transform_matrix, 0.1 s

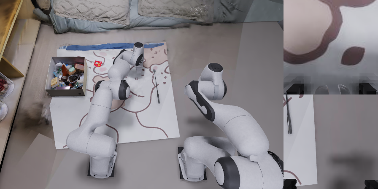R 322 -302 310, -2 -2 -100, 3 -100 2, 78. L 761 87 15, 3 -1 -100, -100 -6 -3, 62. Camera -174 48 1219, 47 0 -88, 3 -100 1
right matrix: 1.000 0.026 -0.018 0.322 0.026 -0.999 -0.019 -0.302 -0.018 0.019 -1.000 0.310; gripper: 0.078
left matrix: 0.057 -0.998 0.031 0.761 -0.998 -0.057 -0.009 0.087 0.011 -0.031 -0.999 0.015; gripper: 0.062

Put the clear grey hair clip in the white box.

left matrix: 0.057 -0.998 0.029 0.759 -0.998 -0.058 -0.009 0.089 0.011 -0.028 -1.000 0.019
